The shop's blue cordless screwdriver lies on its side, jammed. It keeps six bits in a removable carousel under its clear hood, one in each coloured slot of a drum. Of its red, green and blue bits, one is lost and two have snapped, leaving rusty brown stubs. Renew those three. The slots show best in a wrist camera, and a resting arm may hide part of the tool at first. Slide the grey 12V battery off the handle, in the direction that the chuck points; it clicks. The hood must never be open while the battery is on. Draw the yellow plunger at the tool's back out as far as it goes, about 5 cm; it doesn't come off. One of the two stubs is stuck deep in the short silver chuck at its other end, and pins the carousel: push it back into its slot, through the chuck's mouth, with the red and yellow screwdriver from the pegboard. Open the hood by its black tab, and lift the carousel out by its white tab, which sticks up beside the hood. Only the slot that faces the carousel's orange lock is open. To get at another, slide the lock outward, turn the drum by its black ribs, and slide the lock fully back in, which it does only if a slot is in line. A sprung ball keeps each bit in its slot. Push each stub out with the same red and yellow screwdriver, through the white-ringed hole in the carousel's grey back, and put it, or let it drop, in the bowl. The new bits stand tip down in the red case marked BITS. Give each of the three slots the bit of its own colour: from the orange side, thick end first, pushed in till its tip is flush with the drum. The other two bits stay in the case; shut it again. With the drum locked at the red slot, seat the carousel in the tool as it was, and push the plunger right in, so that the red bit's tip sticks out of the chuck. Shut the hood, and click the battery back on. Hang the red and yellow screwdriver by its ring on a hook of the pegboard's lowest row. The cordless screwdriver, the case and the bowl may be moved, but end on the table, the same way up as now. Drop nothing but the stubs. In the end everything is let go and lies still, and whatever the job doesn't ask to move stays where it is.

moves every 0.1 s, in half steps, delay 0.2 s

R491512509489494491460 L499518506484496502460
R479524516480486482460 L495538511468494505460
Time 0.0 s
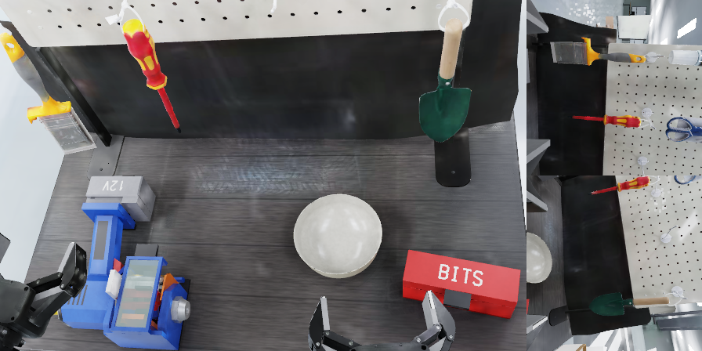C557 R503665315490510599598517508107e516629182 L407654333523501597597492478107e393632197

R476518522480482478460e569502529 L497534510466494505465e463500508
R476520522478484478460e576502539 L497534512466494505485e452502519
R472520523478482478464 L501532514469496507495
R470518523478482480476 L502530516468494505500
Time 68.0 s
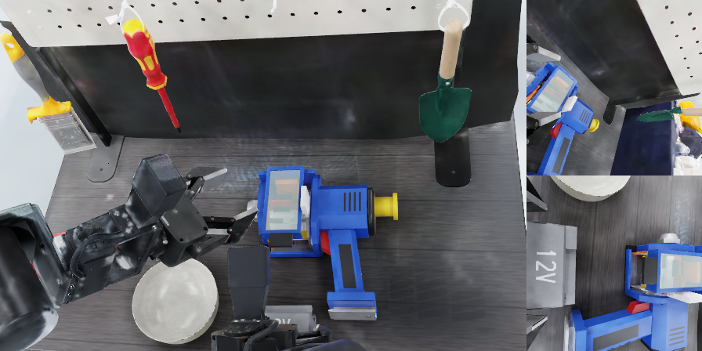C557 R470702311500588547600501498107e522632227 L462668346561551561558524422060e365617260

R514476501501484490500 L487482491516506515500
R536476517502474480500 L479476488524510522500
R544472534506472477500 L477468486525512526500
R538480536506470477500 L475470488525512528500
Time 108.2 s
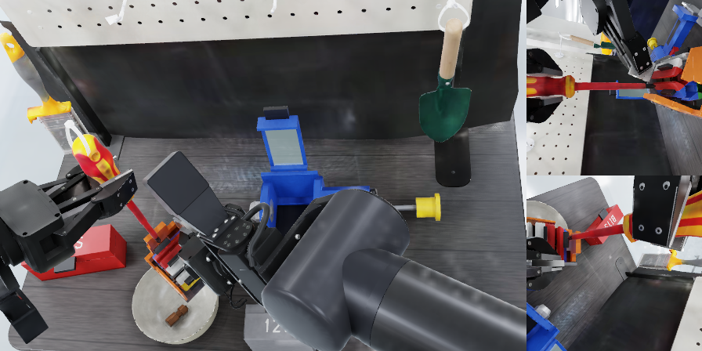C557 R449667333444564552568500574007e546606258 L438637337568530567427514567024e335583259

L485496514
L482492518
L482492518
L480492520
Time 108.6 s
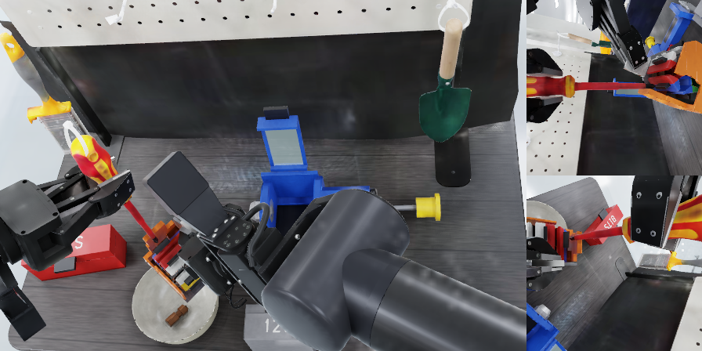C557 R449667333444564552568500574007e546606258 L436638338568530566428514568024e335583259

L500482502
L517470484
L535478466
L542498458
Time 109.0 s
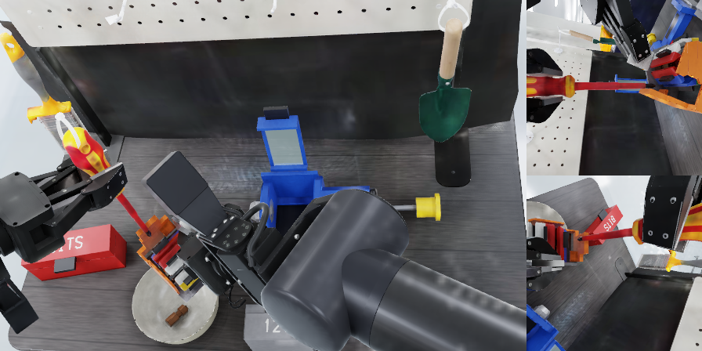C557 R449666333443564552568501574007e546606258 L436635338568531567427514567024e335582259

L544516453
L540520456
L518522478
L498526498
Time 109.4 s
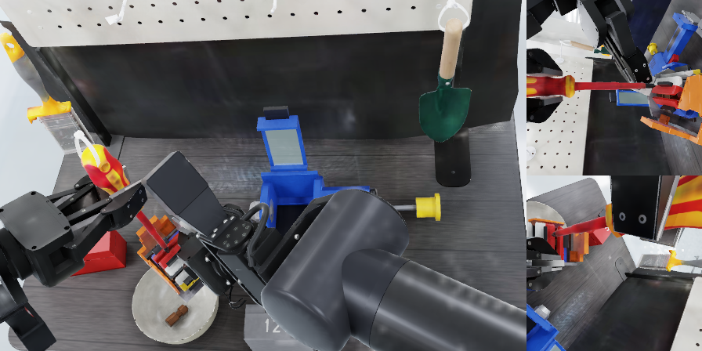C557 R449666333443564552568501574007e546606258 L444636331567530567427513567024e336584260

L485516512
L483502514
L480496518
L476496522e493500489
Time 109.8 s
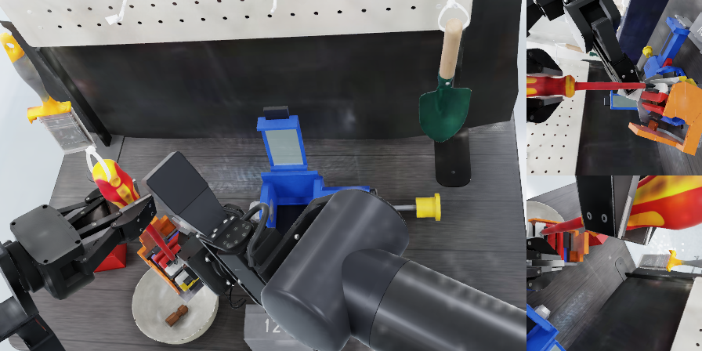C557 R449666333443564552568501574007e546606258 L443639331568530566428515568024e336585260

L476500522
L478504520
L478510518
L479512516
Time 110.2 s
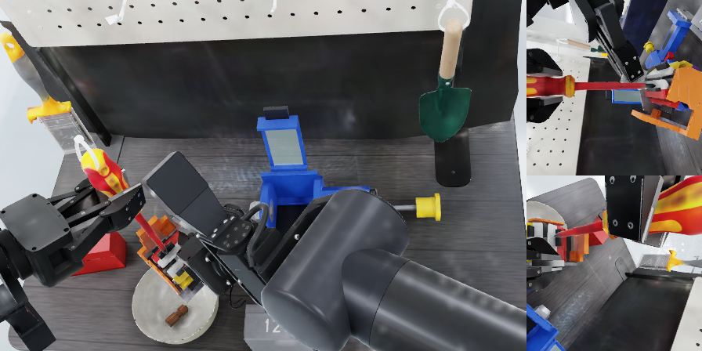C557 R449667333443564552568501574007e546606258 L439639335568530566428514568024e336585258

L485508510
L492504505
L496484502
L496464502
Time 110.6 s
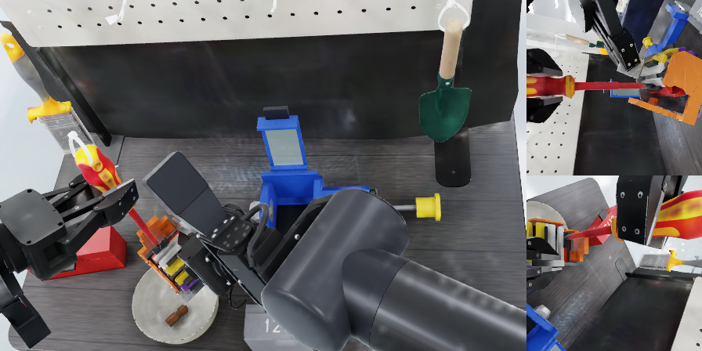C557 R449667333443564552568501574007e546606258 L437641337568530567428514568024e335585258

L495450513
L492448521
L488466521
L488482517
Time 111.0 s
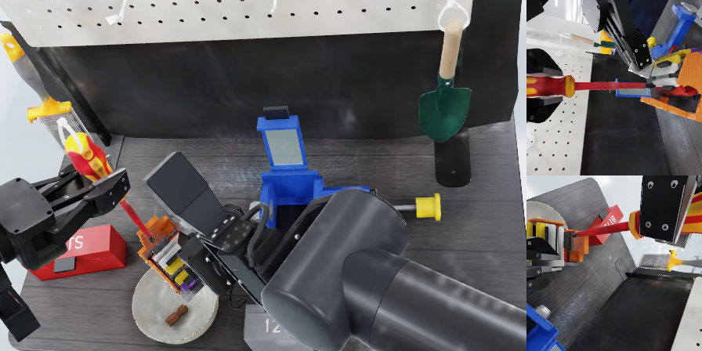C557 R449667333443564552568500574007e546606258 L436634338568531567427514567024e334582257

L485494514
L485494514
L485494514
L487496511
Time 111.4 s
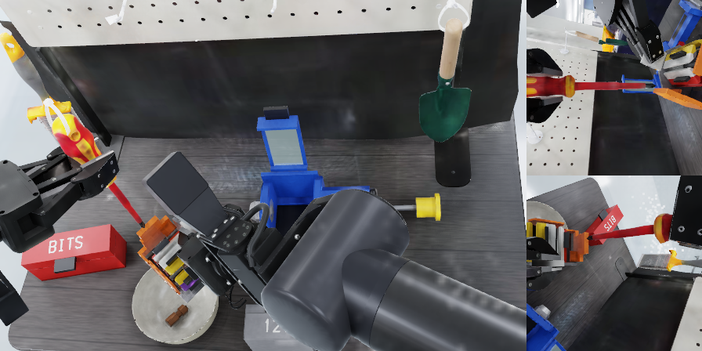C557 R449667333443564552568500574007e546606258 L434631341568530567428514568024e333580257

L489496511
L493496507
L494496505
L496496502
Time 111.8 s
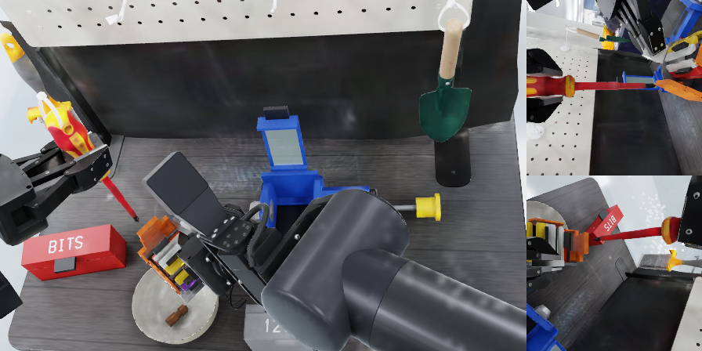C557 R449667333443564552568500574007e546606258 L432631342568530567427514567024e333580257

L498496502
L498496502
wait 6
L498510500500498498490
L494522503500498496490
L494532501500500496490
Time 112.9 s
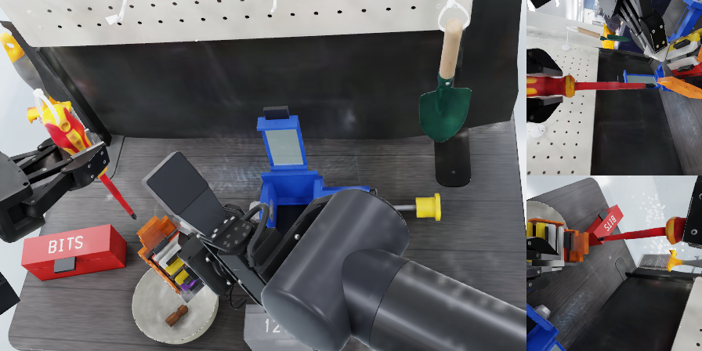C557 R449667333443564552568500574007e546606258 L431631343568530567427514567024e333580257

L494534499502500498490
L503524492
L513516485
L518508482
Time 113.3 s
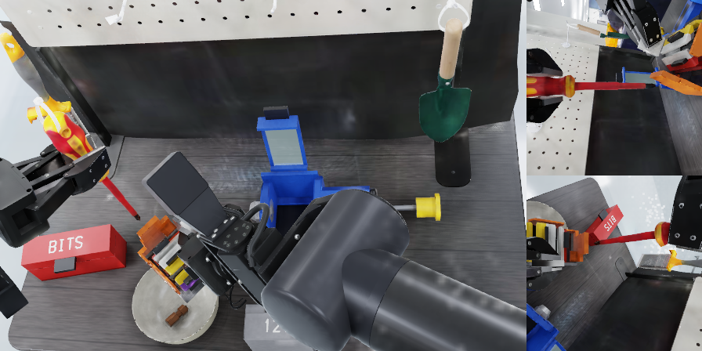C557 R449667333443564552568500574007e546606258 L430636343568528568427515567024e334582257

L518508482
L518510482
L520510480
L505494493
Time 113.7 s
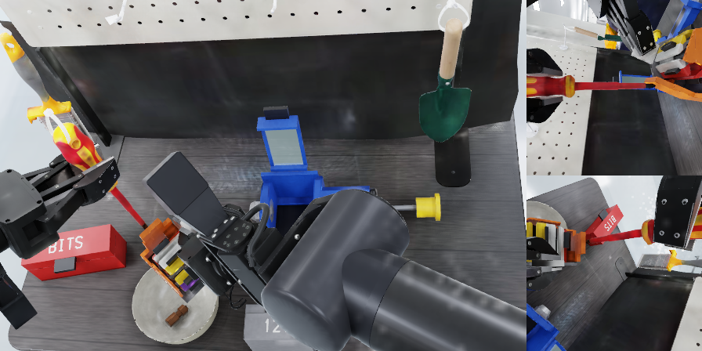C557 R449667333444564552568500574007e546606258 L433636341568528568427515567024e334583257

L491478507
L491480509
L497490506
hold
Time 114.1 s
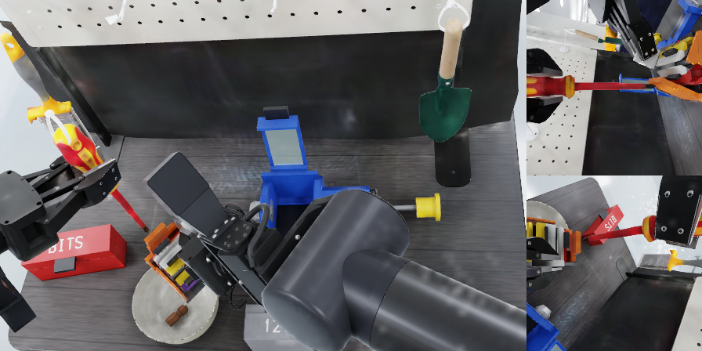C557 R449667333444565552568500574007e546606258 L433634341568528568427515567024e333582257

hold
L497472492500510498490
L494442484502520496490
L489446495504514498490
R495500494514492495494 L492476499502508500490
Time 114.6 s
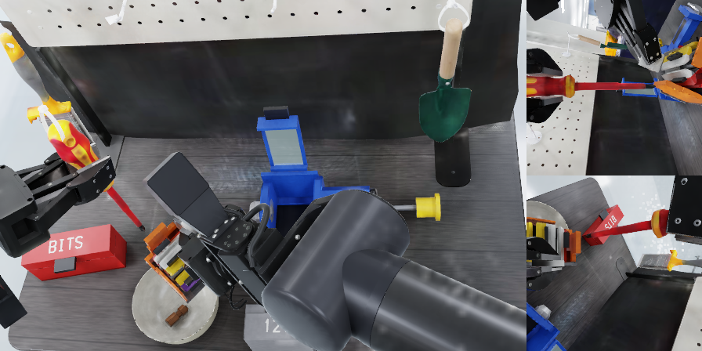C557 R449667333444565552568500574007e546606258 L433629339574527562433517572024e332580256

R493502489527486487494 L496496496502506498490
R492506479529482487494 L496502498502506498490
R492506481529482487494 L494506497500508500490
R492508483529482487494 L493506495500508500490
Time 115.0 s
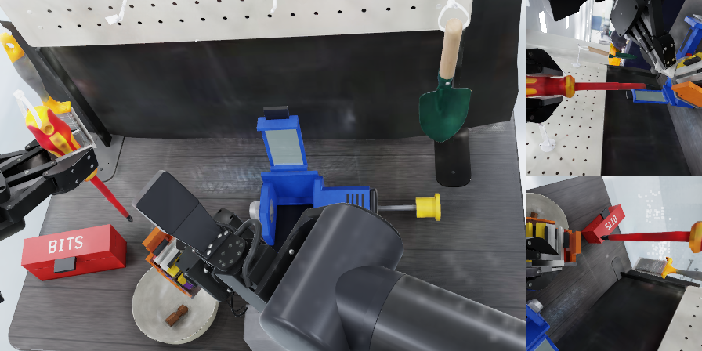C557 R448666332443559557561484578007e546606257 L432625338578525558438516576024e330577254

R490506483531482487494 L494506497500506500490
R492508483531482485494 L494508497502506500490
R494508482529482485494 L493508495502506500490
R494506482529484487494 L493510495500508500490
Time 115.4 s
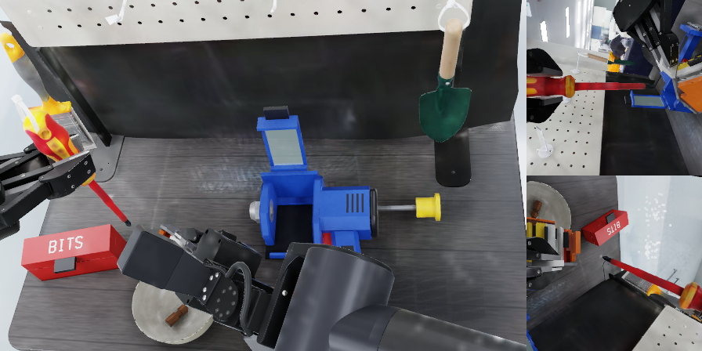C557 R446667329441551562548460578007e548606257 L431626337581524554442516580024e330577254

R494506484531484487494 L493510495500508500490
R492508483531482487494 L494510497500506500490
R494510484531482487494 L495510494500506498490
R495510486531484485494 L495510494502508498490
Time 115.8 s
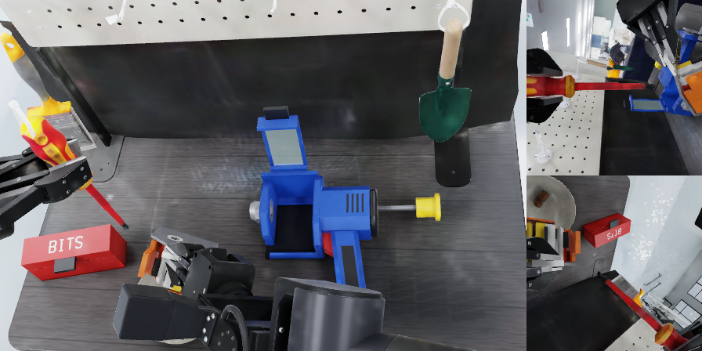C557 R444668326437542565533439572007e548606257 L430627336584523549447517583024e330577253

R493510487531484485494e496508496 L497510494502508500490
R491510487531484487494e494508497 L497510494500508500490
R492514483529484487494 L497508494500508498490
R492514483529482487494 L495510494500506500490
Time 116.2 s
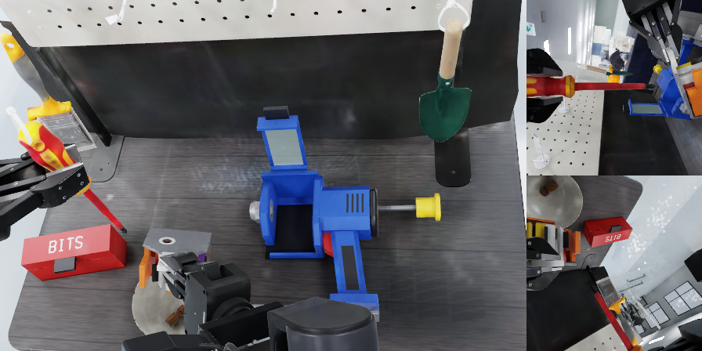C557 R442669323432534565518421559007e547606257 L430628335587522544452516586024e330578254

R495510486531482487494 L495510494500508500490
R495512488533484487494 L497510494500508498490
R493512487531484487494 L497510494502506500490
R493512487531484485494 L497512492500508500490
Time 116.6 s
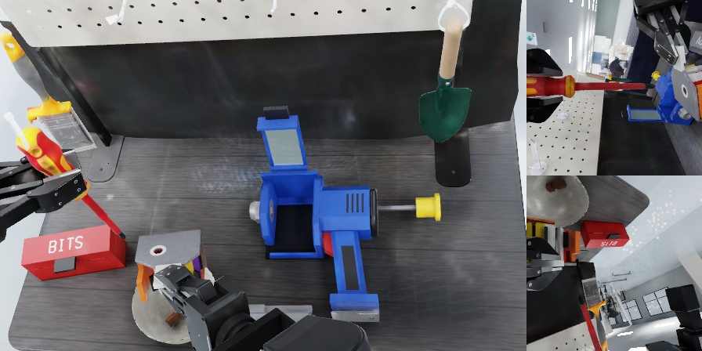C557 R440671320426526563503409540007e545606258 L429629334590521539457517589024e331578254

R495510488533484485494 L495510494500508498490
R495510488533484487494 L495512494500506498490
R493512489531484487494 L497514492500508500490
R497508494517490492494 L499524492500510500490
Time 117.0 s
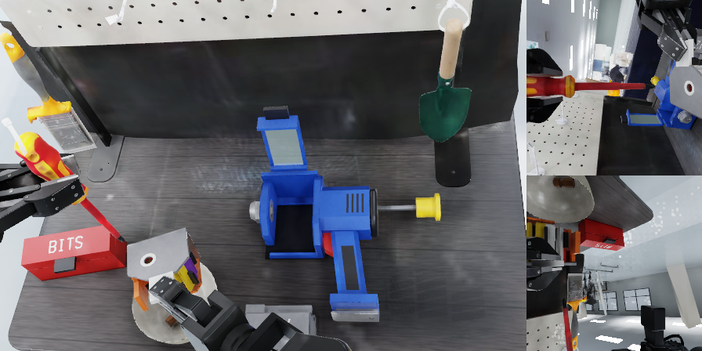C557 R438673316421519558489402518007e543606260 L428630333592520534462516591024e331579255

R502502500506498499494 L499530492502508498490
R502498504e503506494 L501528492
L501524494
R504498504 L504520496
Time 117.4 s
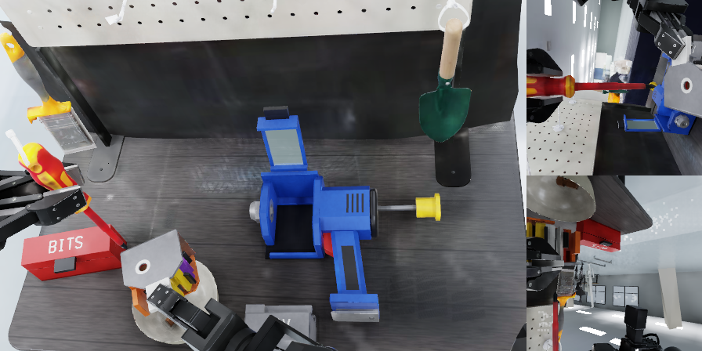C557 R437674315419518556486402511007e541607261 L428634332594518530468516593024e333581256

R507498505 L504522496
R504498504 L504520496
R502498504 L502520498
R502498504 L502520496
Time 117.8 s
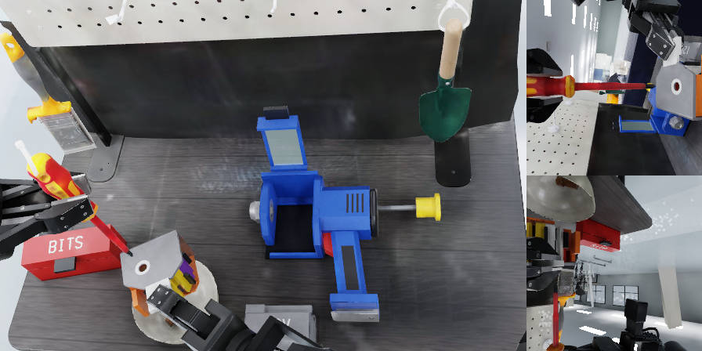C557 R438674315419518556486402511007e541607260 L428637331594518529468516593024e334583257

R502498504 L502516496
R502498504 L502510498
R502498504 L502506498
L500504498
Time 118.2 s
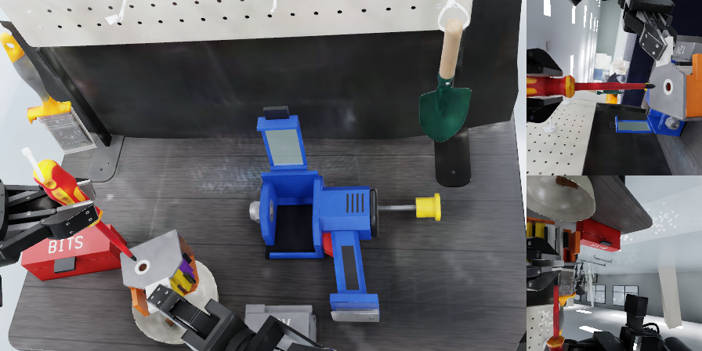C557 R438674315419518556486402511007e541607260 L429639331594518529468516593024e334584257

L500504498
L500504498
L500504498
L500504498
L500504498
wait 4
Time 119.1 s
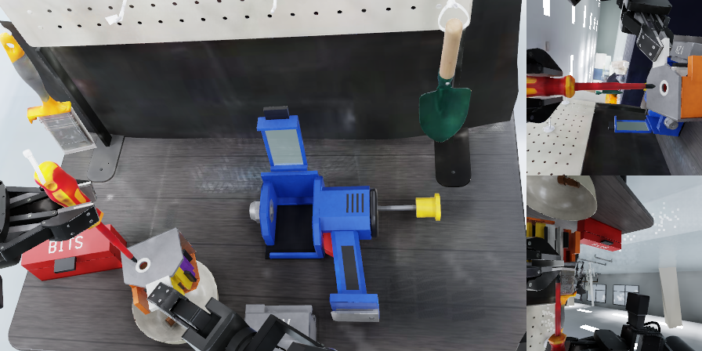C557 R438674316419517556486402510007e542607260 L429640331594519529468516593024e335585257

L504508502500504502490
L509516505500506502490
L508518503
L506520499
L504526496
L504528496
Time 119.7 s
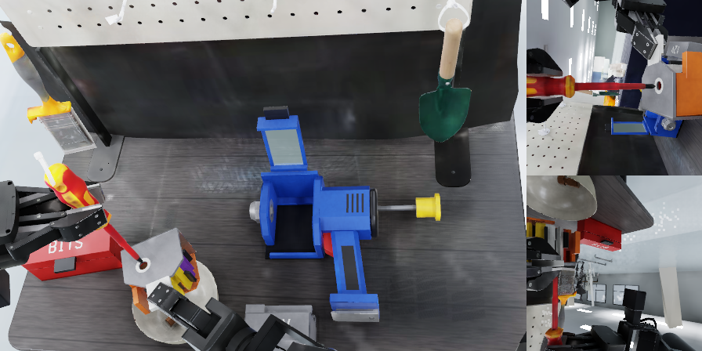C557 R438674316419517556486402510007e542607260 L430643331594519527470515594024e336587259

L504528498
L502530496
L502526496
L500516496
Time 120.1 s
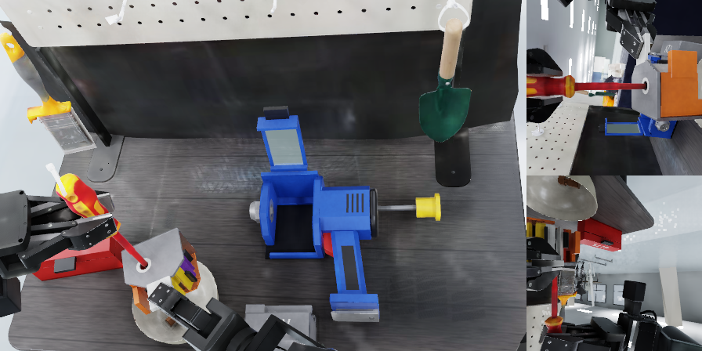C557 R438674316419517556486402510007e542607260 L431648331594519527470515594024e338589260

L500512496
L502512498
L504514498
L502516498
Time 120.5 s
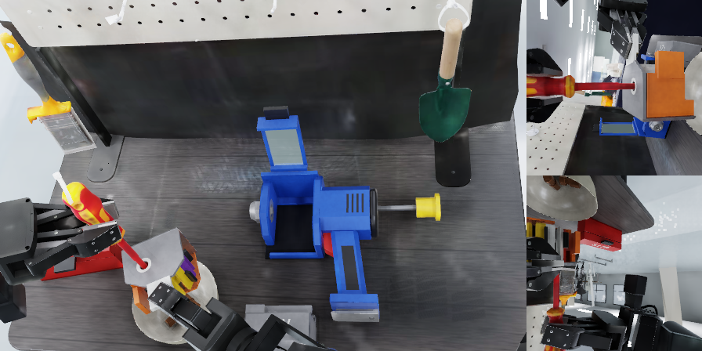C557 R438674316419517556486402510007e542607260 L431651330594519527470515594024e339591260

L502512500
L502508498
hold
hold
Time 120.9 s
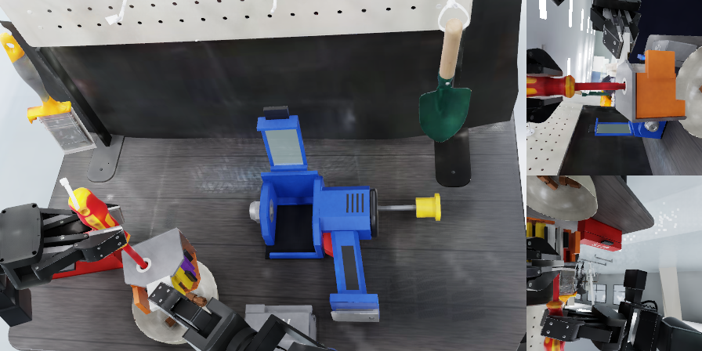C557 R438674316419517556486402510007e542607260 L431653330594519527470516594024e340592260

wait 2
L496470502
L493442507
L491422513
L491420513
L496424522500486502490
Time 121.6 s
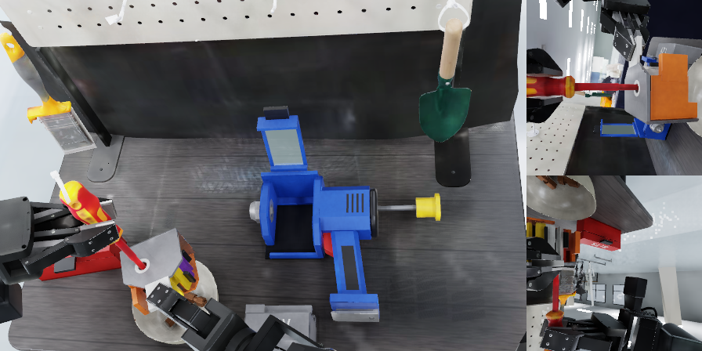C557 R438674316419517556486401510007e542607260 L430645330594520526470516594024e337587259

L503428530500474504490
L511448531501470506490
L513470533501466506490
L515486531499466506490
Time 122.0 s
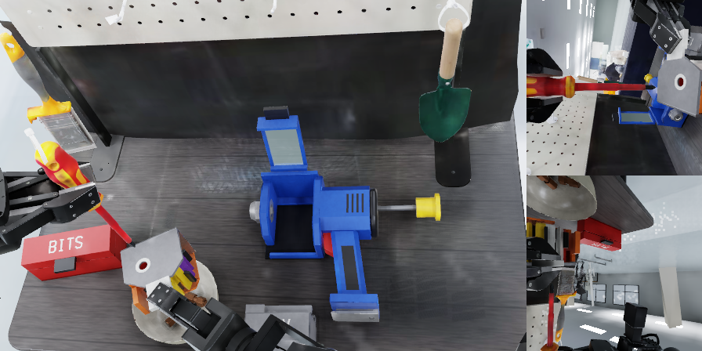C557 R438674316419517556486401510007e542607260 L430634336588524542454515588024e333581257

L513496529499466506490
L517498530499466506490
L519502528499466506490
L519502528499466506490
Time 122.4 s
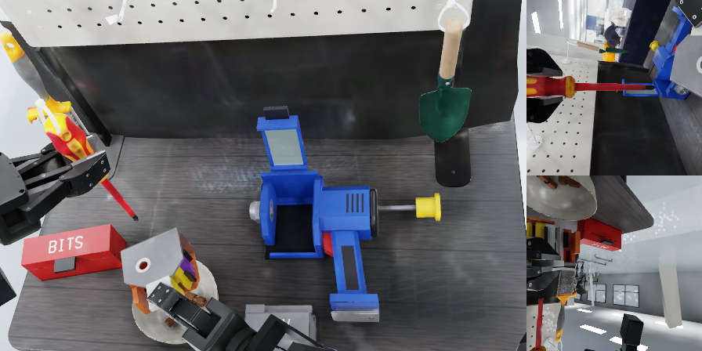C557 R438674316419517556486401510007e542607260 L432633344571529564431513571024e334581258

L517504528499466506490
L519502528499466508490e531534525
L519504528497466508490e537538528
L519502528498464504490
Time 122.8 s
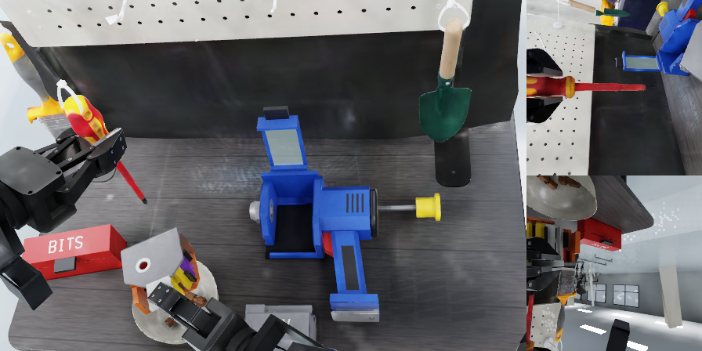C557 R438674316419517556486401510007e542607260 L434635350549533581413507550024e340586264

L517504530499464506490
L517506532499466506490
L518502538499466506490
L515502549499472506490
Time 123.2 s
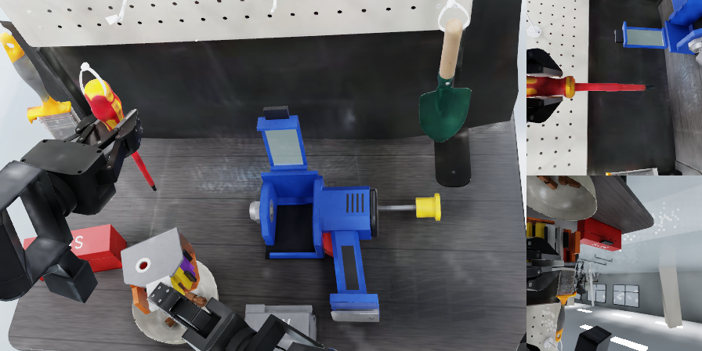C557 R438674316419517556486401510007e542607260 L437636357523536590403503524024e350593271

L516496559500480504490
L506492560500490502490
L505492554
L501492546
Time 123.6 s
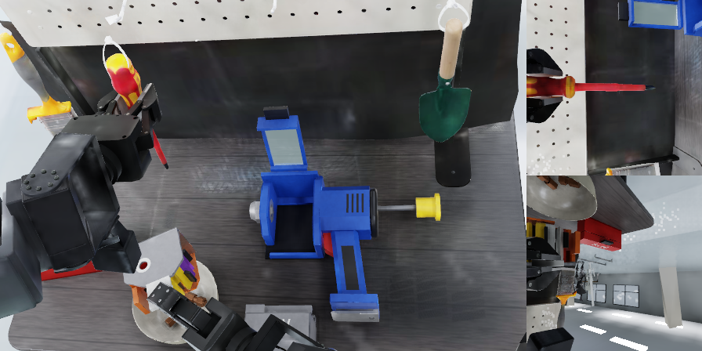C557 R438674316419517556486401510007e542607260 L440637367509537592400500509024e360596277

L502494538
L502498536
L501500534
L502498520
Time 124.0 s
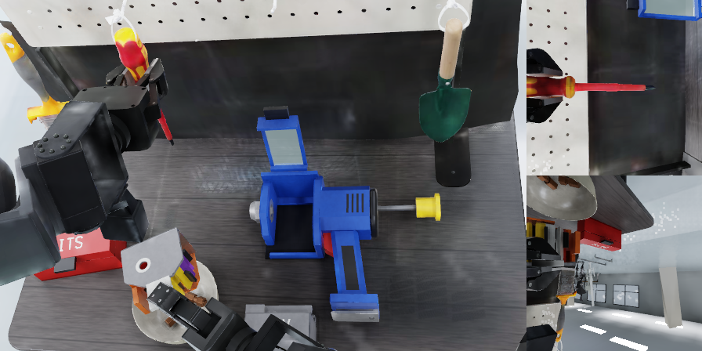C557 R438674316419517556486401510007e542607260 L440637375508537592400500509024e364596280

L502500516
L502502518
L502502518
L502500516
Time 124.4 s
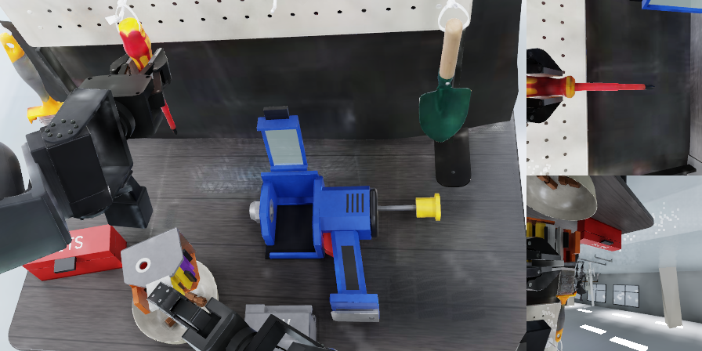C557 R438674316419517556486401510007e542607260 L440638379508537592400500509024e367596281

L501502512
L501506510
L501508508
L500508504
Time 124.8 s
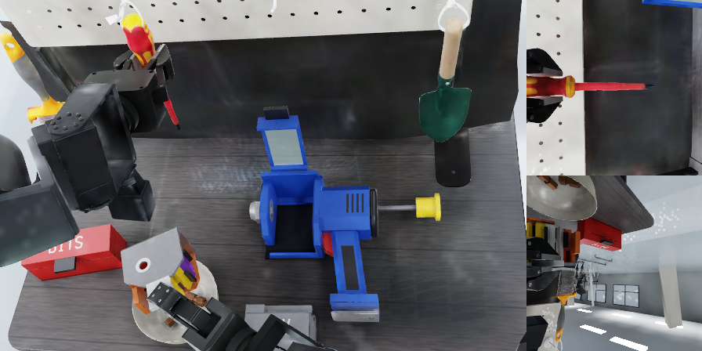C557 R438674316419517556486401510007e542607260 L440639382508537592400500509024e368596282

Le504510496
hold
hold
hold
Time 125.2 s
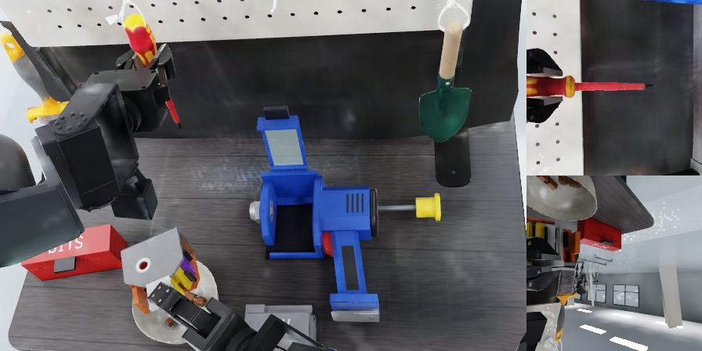C557 R438674316419517556486401510007e542607260 L440640382508537593400500509024e369597282

hold
R514496501489502509494 L502500500500500500527
R526494501478506520494 L502500500500500500527
R535490505475508527494 L500500500500500500522
R534492503473508527494 L498500500500500500506
